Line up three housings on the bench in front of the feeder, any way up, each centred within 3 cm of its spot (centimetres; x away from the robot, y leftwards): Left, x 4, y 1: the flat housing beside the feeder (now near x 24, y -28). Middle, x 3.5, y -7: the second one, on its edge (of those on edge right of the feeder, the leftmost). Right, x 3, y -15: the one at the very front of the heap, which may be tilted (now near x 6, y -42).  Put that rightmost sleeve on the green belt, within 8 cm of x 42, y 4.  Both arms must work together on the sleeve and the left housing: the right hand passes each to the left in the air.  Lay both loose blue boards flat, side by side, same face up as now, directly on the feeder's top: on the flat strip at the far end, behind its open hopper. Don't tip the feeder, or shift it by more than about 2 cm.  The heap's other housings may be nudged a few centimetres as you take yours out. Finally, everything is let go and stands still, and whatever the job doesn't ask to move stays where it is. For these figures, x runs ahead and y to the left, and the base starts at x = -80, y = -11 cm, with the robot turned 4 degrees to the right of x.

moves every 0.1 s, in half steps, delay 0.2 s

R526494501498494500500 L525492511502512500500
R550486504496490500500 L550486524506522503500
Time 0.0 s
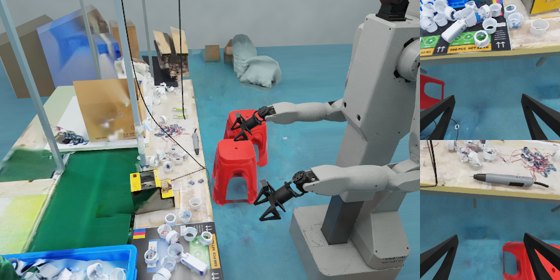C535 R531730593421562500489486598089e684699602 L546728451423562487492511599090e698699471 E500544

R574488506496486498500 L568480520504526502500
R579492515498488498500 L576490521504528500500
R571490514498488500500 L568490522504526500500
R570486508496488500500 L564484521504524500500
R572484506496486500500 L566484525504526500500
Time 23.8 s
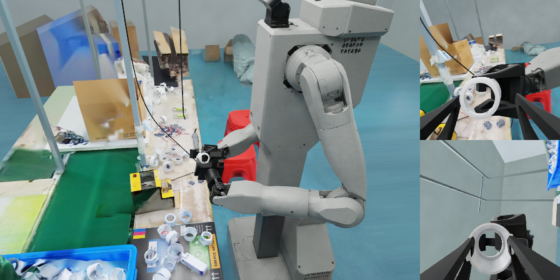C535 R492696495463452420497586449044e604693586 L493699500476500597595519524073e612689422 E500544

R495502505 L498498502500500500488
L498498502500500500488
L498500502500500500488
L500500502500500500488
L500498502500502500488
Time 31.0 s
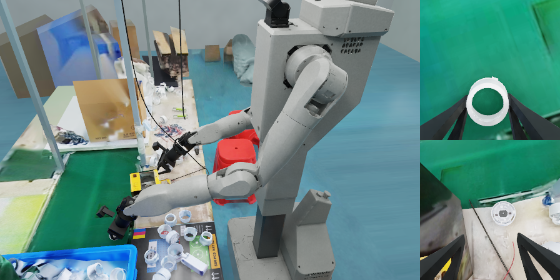C535 R430735524429570496503508600071e563698582 L398760448455588511523500597067e527681448 E500544

R478506497508504499500 L502486498
R477508503508502499500 L504474497
R479506507508502501500 L505464495
R481500510508502501500e493502477 L507468493
R485500508506502501500e499502474 L511478489
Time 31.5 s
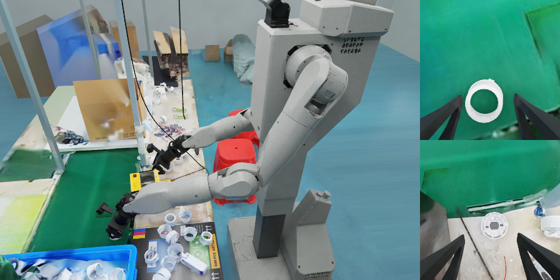C535 R425737526429570503504500600071e559698577 L397753449453588512524500597069e528681447 E500544

R493502495502502500500 L511484491
R496502498 L507488493
L505488495
L505486495
Re508502481 L505486495
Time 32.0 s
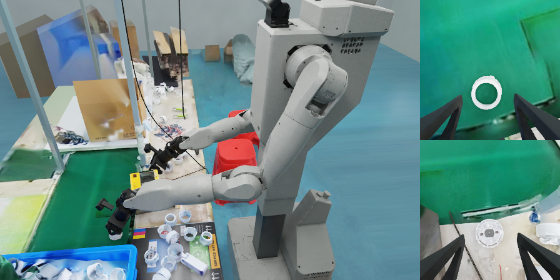C535 R423738527428570506506497600071e558698574 L398750448454588511524500597069e531683446 E500544

Re509502479 L505486495
R503500494 L505490495
R504504499 L502496496
R504506501 L502502496
R504504501 L503502494
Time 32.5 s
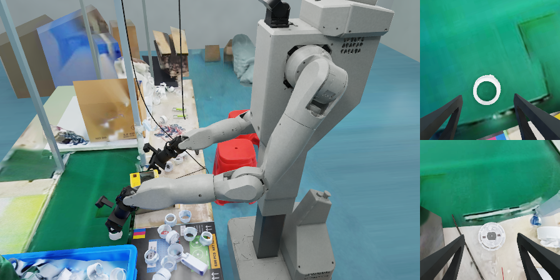C535 R422736526428569506506497600071e558699572 L399747448454588511524500597069e532683445 E500544

R502504502 L503500494
R502502502 L502502496
R502502502 L502502496
L502502496
R502502502 L502502496
R502502502 L502502496
R502502500 L502502496
L502500496
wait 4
R496520501502502498500 L522490505503508506512
R494540501 L543478508508514513512
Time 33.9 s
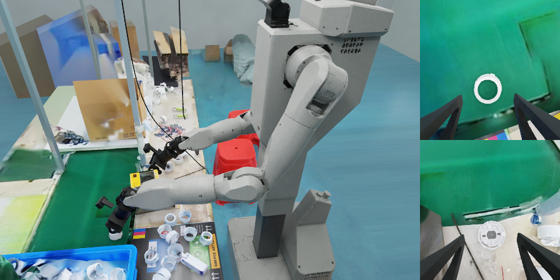C535 R422736526428569506506497600071e558699572 L399747448454588511524500597069e535684443 E500544

R490548503500504498500 L566478504510518517507
R488542500 L576486504510520517500
R486526496500502500500e493500473 L564490502508516513500
R486520498e495500473 L560484506508516513500
R493524491 L559474512510518517500
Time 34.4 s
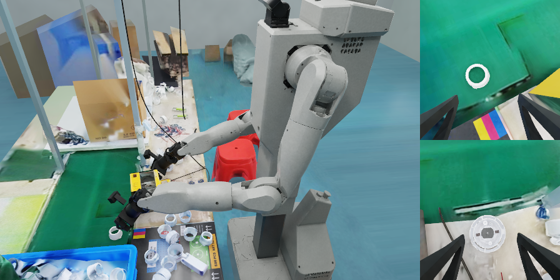C535 R422748528430571508507495600071e557698571 L413741450446580526538496592080e550690435 E500544

R494522497 L551470513510516517500
R492516501 L556476507508516515500
R490512501 L563476510510518515500
R490508501 L559482512508516513500
R492502501500502502494 L559484512508514513500
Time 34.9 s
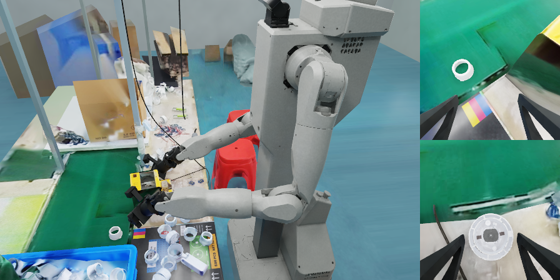C535 R421753527430571508508496600071e556698568 L426733454440568542553495585080e566692427 E500544

R496498499500502502494 L562476518510518515500
R496498499500502502488 L550476516508516513500
R496498499500500500488 L551480513508514513500
R496496499500500500488 L558476518510516515500
R496496499500500502488e501500490 L548478516508514513500
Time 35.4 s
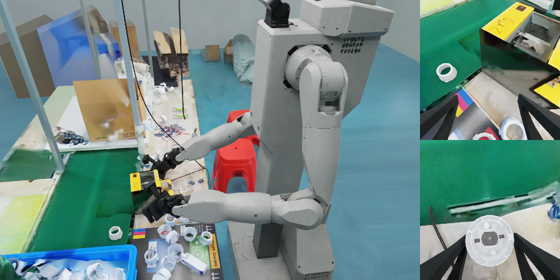C535 R420754527430571509508496600054e556698567 L440726458439555557566496575080e582692421 E500544

R496496499500500502488e504500488 L550486516507514511500
R499498496500500500488 L556478519510516515500
R499498496500500500494 L542476515508512513500
R504476499500502500494 L544482516507512511500
R510454501500502500494 L556478523508516513500
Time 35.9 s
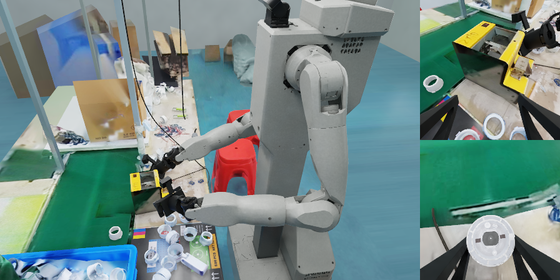C535 R420753527430571508508496600053e557698566 L452720462441543568575499566080e592690418 E500544

R506460499498500502504 L538480519507512511500
R517458490492498503500 L538488515507510509500
R535450490486498502500 L546482520509512511500
R532462490488498500500 L534480514507510509500
R538470485484496500500 L536486517505510509500
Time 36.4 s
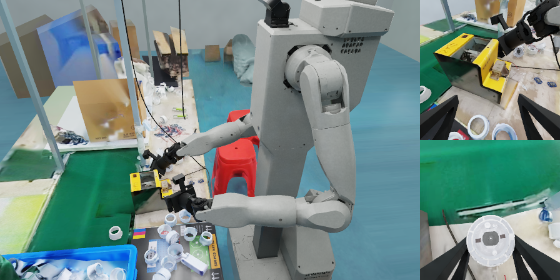C535 R425742525429570504507501600053e562699567 L462715467445533577582503557080e600689416 E500544

R549470478476494501500 L538484521507512511500
R539460481477496505500 L534484520507510509500
R547472480476494501500 L534484518507510509500
R554470475470492500500 L538480519509510511500
R542470485478496501500 L530484516507508509500
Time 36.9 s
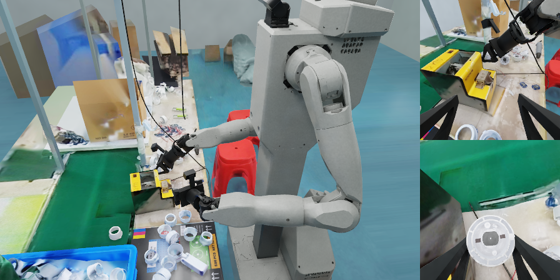C535 R434736519429570488502519598053e572699569 L470711471450525583586506551080e605688416 E500544

R544474485476496501500 L532486518505510509500
R551470478468494500500e549496526 L535482523507512511500
R534470486477496503500e533496526 L526484517505508507500
R535476490480494501500 L528488520505508507500
R546472484470492500500 L533484522507510511500
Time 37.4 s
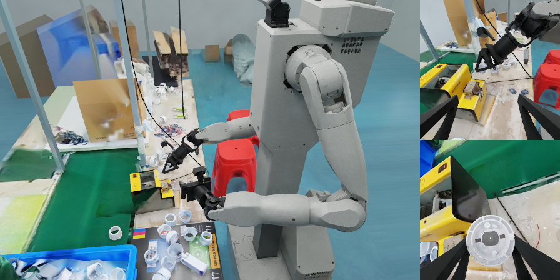C535 R445727513430564467497543590053e584699572 L477707475455517588589511544080e609687415 E500544

R554458475460492501500 L537480527509510511500
R555468481464494499500 L535482527507510509500
R553472483464492499500 L535482527507510509500
R551470482464492499500 L533482524507510509500
R546468486464492499500 L529486522507510509500
